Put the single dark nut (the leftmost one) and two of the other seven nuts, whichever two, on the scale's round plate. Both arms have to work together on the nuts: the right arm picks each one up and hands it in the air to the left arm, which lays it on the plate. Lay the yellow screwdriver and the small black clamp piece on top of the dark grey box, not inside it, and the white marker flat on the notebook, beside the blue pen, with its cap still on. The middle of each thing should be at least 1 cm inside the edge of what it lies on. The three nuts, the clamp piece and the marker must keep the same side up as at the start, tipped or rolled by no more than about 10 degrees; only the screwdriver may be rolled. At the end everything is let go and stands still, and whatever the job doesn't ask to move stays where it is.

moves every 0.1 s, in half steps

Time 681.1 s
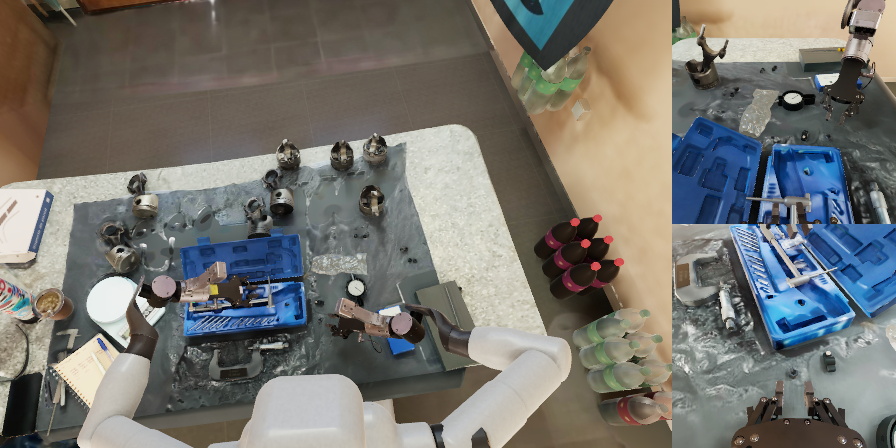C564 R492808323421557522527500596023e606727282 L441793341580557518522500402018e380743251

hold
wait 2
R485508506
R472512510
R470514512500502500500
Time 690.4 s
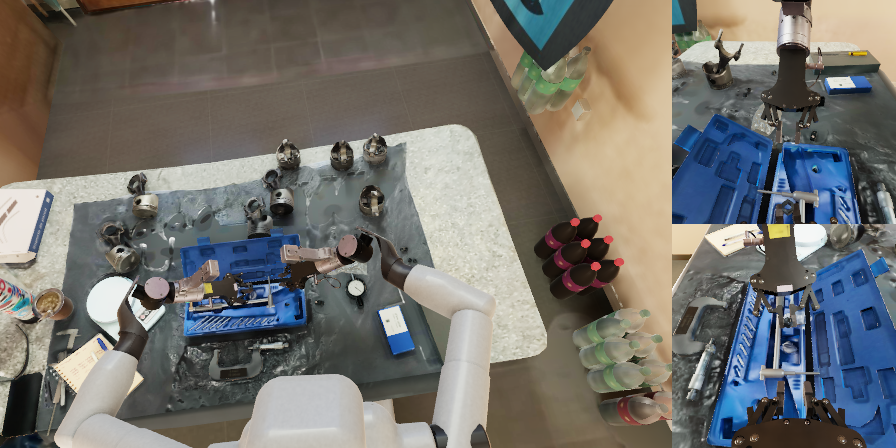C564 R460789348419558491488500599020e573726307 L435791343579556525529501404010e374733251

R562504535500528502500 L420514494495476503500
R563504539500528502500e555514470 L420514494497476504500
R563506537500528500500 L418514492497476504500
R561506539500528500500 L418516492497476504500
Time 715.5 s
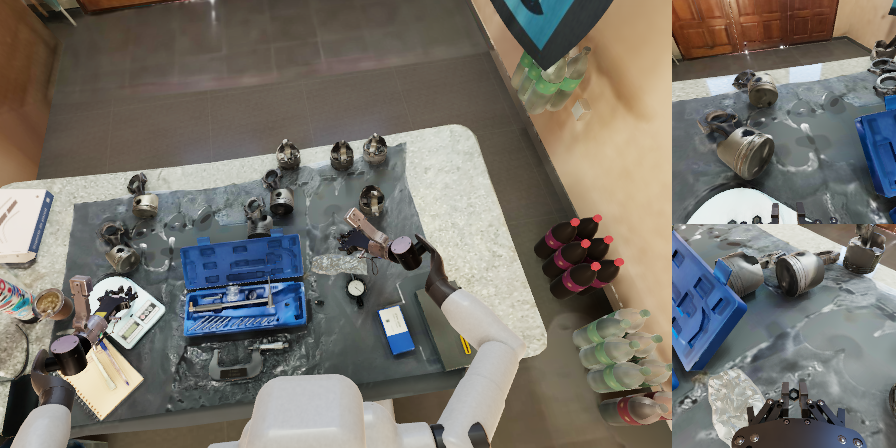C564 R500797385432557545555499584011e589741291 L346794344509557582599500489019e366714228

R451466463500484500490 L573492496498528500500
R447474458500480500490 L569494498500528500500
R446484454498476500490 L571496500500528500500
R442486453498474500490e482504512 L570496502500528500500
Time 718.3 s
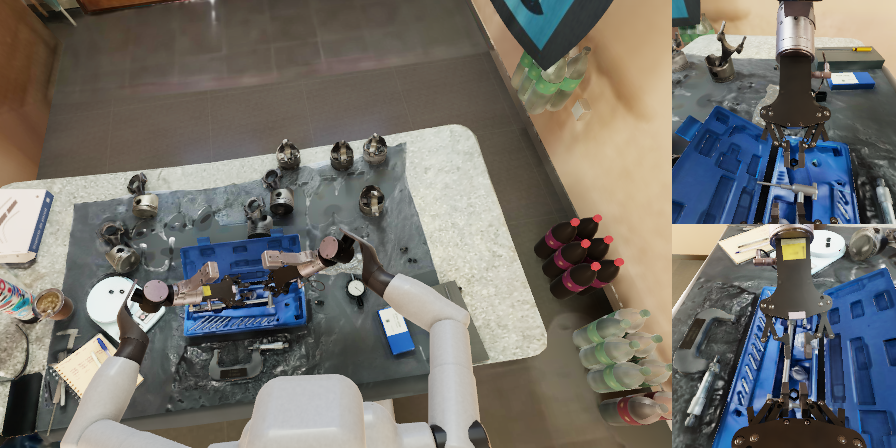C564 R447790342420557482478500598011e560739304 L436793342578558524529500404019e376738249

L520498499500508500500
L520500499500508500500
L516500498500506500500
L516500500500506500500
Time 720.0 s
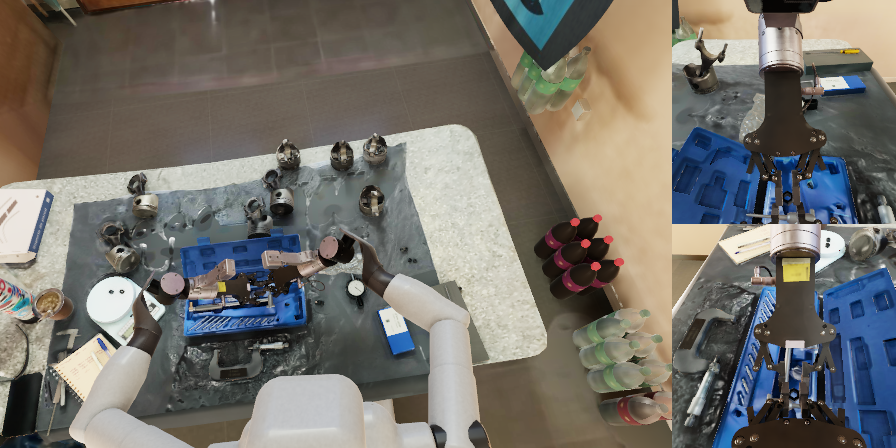C564 R447790342420557482478500598011e560739304 L446793343580558518522500402019e378738255

L516502502
L518500503
L512500502e499492510
L506500501e497490508
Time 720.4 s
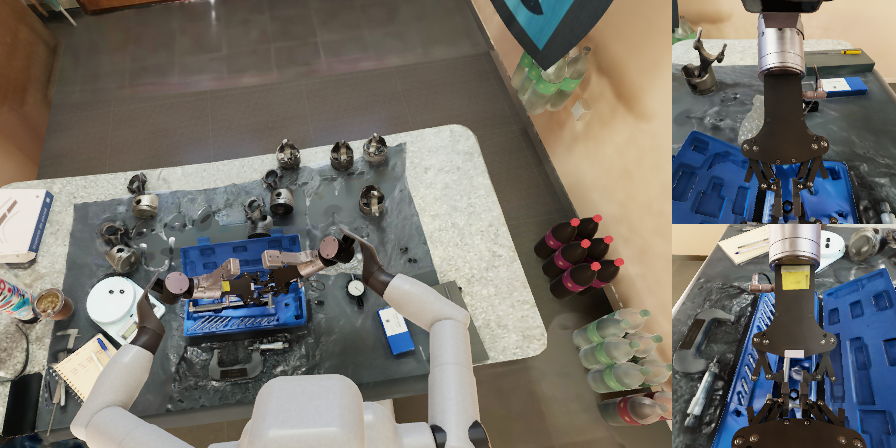C564 R447789342420557482478500598011e560739304 L449794343580558518522500402019e379738256

hold
L500498500500500498487
L500498500500500498487
L500498500500500500493
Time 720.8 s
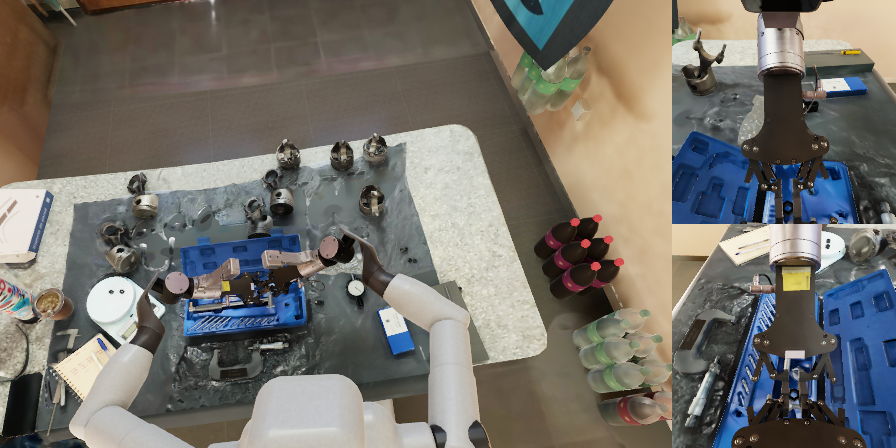C564 R447789342420557482478500598011e560739304 L449793343580558518522500402011e379737256

hold
hold
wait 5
R500502500500500498514
R500502500500500498512
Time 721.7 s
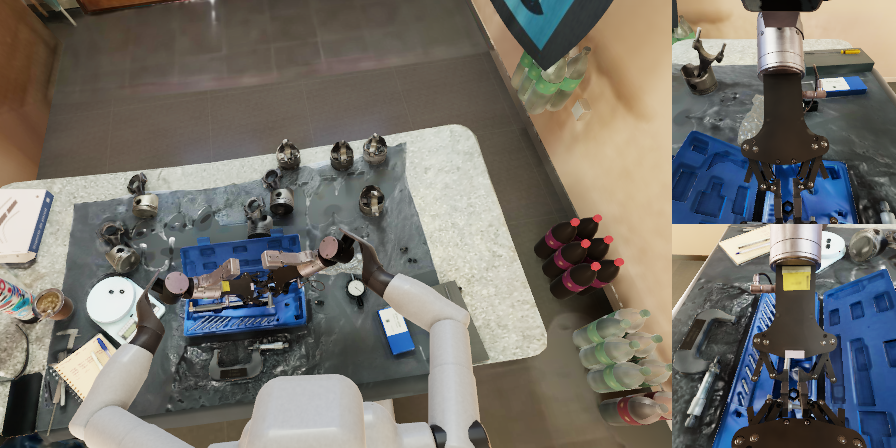C564 R446789342420557482478500598016e561739304 L448794343580558518522500402011e378737256

R500502500500500500509
R501502496 L502498502
R501502496 L502498502
R501502496
R524498501 L474498496
R548494505 L447498490
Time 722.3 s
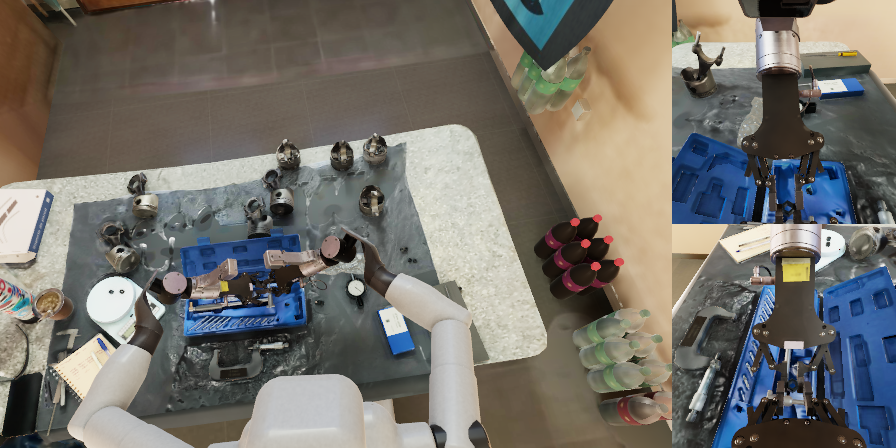C564 R450790343420558482478500598020e563739304 L446792343581557518521501402011e378737255

R562500505501506494500 L420506493498488502490
R559500498501510490500 L416514492498478502490
R560510490502514488500 L417516490498476502504
R558516488502516486500 L419516488495476503500
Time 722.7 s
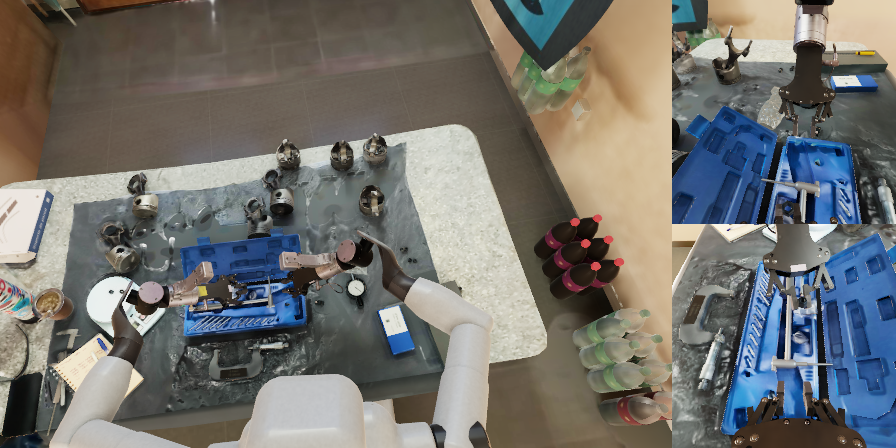C564 R462792343424564489487501599020e574738301 L431792343578556529534501406011e373732247

R559518486500514484500 L419514490495474503490
R557518486500514484500 L419512490497474504490
R557522486500516484500 L419514488497474504504
R555526484500514486500 L419514488498474502500
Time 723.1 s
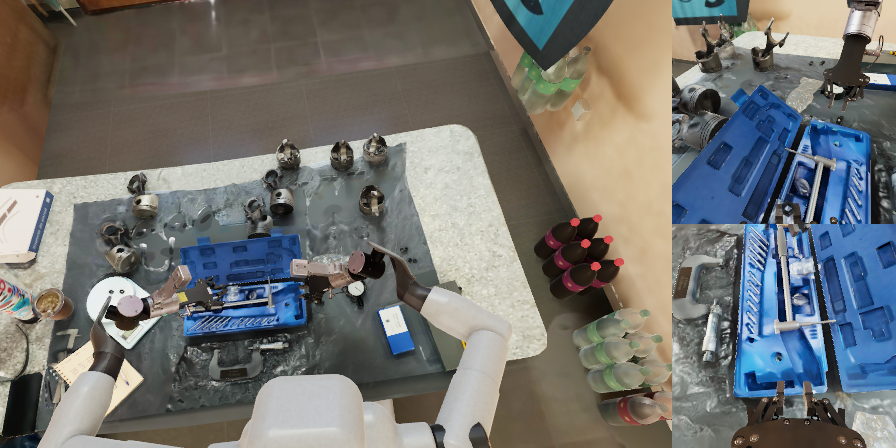C564 R474797340432573498498501600020e583738297 L417792343571556543551501414011e370727240

R551528485500514486500e533512470 L419514488496476501490
R550532487500516484500e528514472 L419514488495476503490
R540536488500516486500 L417514490497474504504
R536540491500514486500 L417514488497474504500
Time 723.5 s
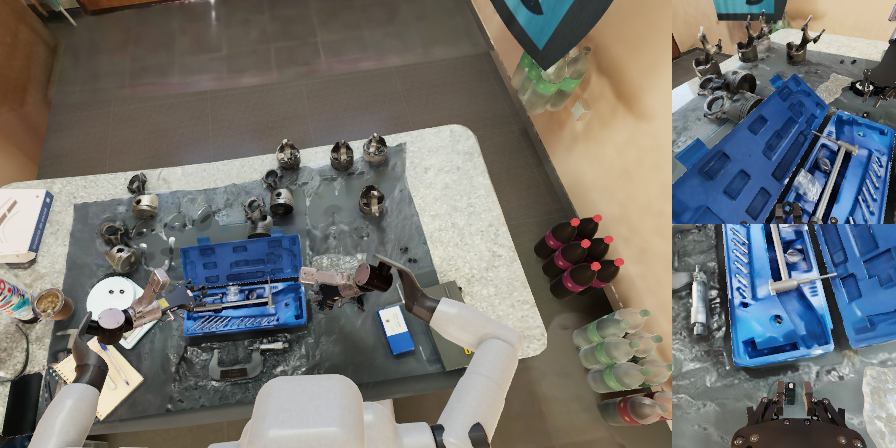C564 R483804339440580505508500600020e588740292 L404792342564556553564500423011e368722235

R517522492499508492500 L417514486495474503490
R505504495 L417514488495474503490
R498496500 L417514488495476503504
R498496502 L417514488496476501500
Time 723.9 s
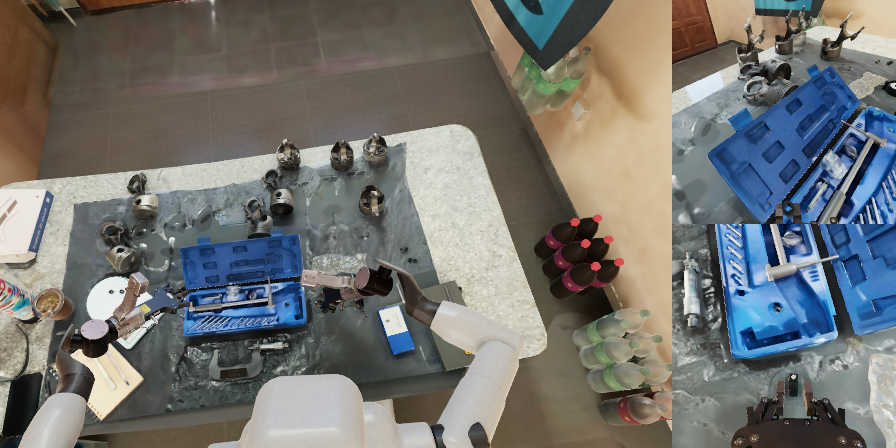C564 R485808338444582506512500599020e589741291 L389792342553556563577500436011e367717231

R498496500 L417514488498474502490
R498496500 L417514486497474504490
R498496500 L417518484495474503504
R498496502 L417518486495474503500
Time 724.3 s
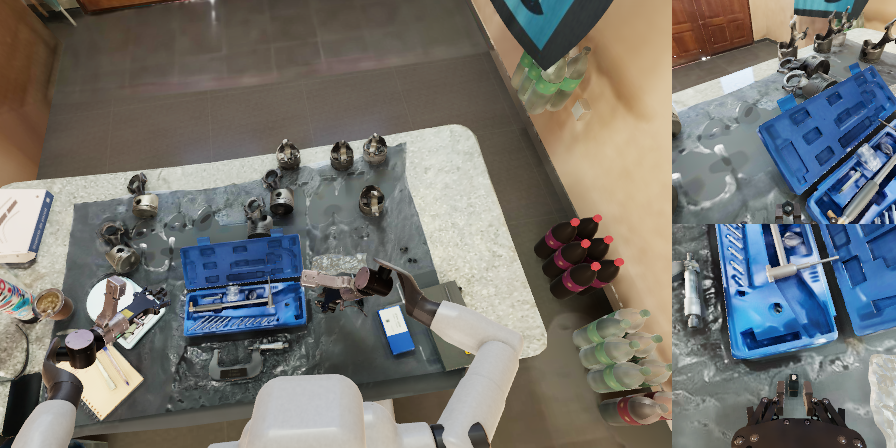C564 R485808338443582506511500599020e589741291 L373792341541556573587500451011e366713229

L419522486495476503490
L419522486495476503490
L419524486496474501504
L419526486496474501500
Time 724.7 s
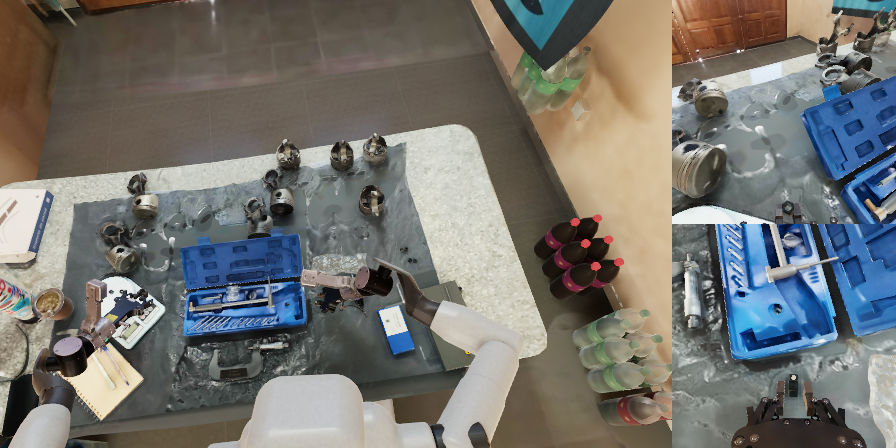C564 R485807338443582506512500599020e589741291 L358795341527556578595499468011e366713228

L421530485496474501490
L425532485496476501490
L453524487496486501504
L457522488498486502500
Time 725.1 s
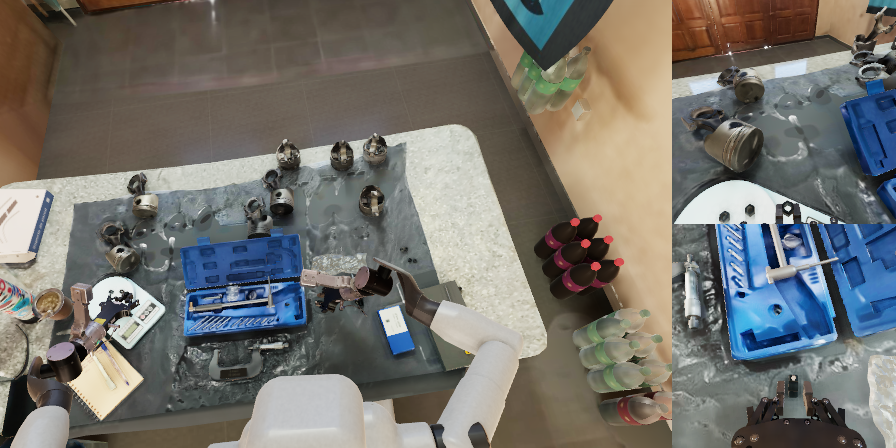C564 R485807338443582506512500599020e589741291 L345798340513556582599499484011e366715229

L453522489498484502490
L453524487496486501490
L471518490496492501504
L475514492498492502500
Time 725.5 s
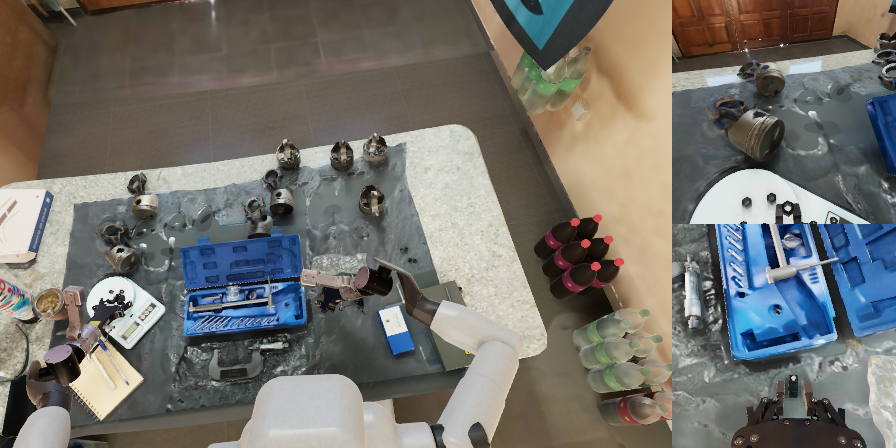C564 R485807338443582506512500599020e589741291 L338800340507557582600500492011e367717229

L473512492498492502490
L473514492498492502490e503516496
L477512493498494502504e503516496
L481516489496494499500
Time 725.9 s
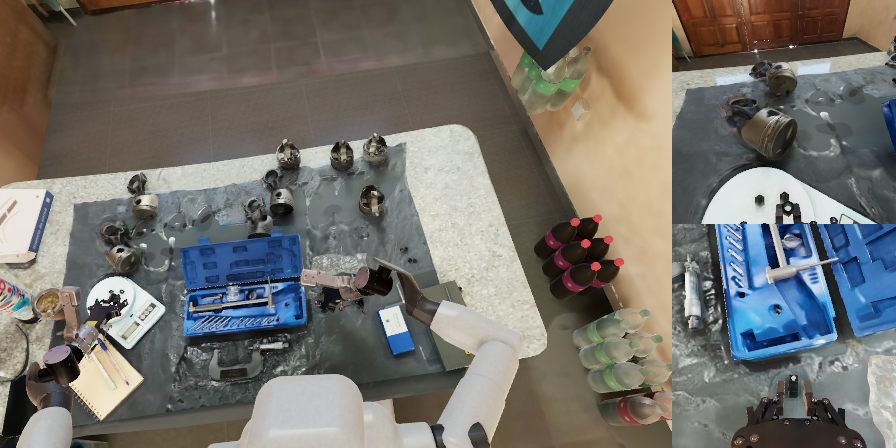C564 R485807338443582506512500599020e589741291 L334801340503556583600500497011e367719229

L479514489496494499490
L479512491498494502490
L481512491498494502504
L489510492
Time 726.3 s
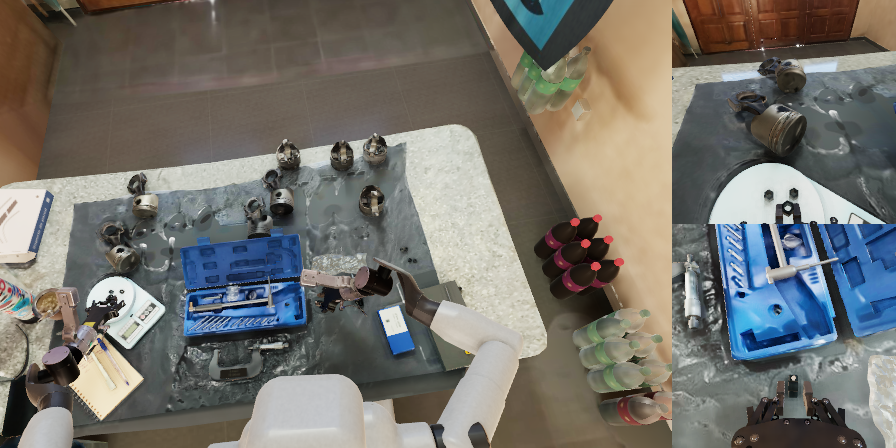C564 R485807338443582506512500599020e589741291 L332802339500556583600500501011e367720229

L493508493496500501490
L493506493
L495506493498500502504
L495508493
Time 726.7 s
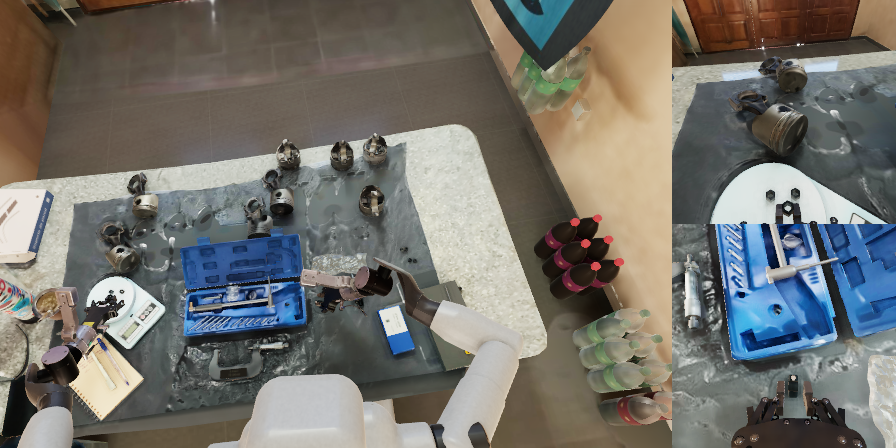C564 R485807338443582506512500599020e589741291 L331802339500557582600500501011e367720229

L497508492498500502490
L497506493
L499504496498500500504
L498502498
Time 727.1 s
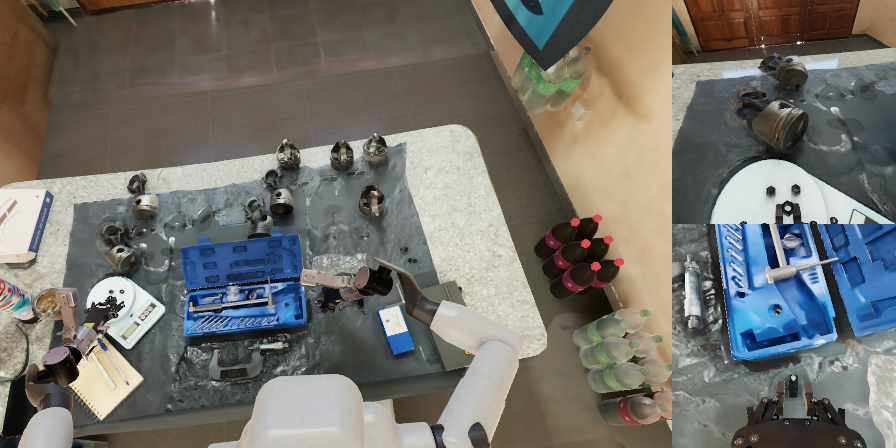C564 R485807338443582506512500599020e589741291 L331803339499558582600500501011e367720229

L498500498500500500490
hold
L500500500500500500504
hold
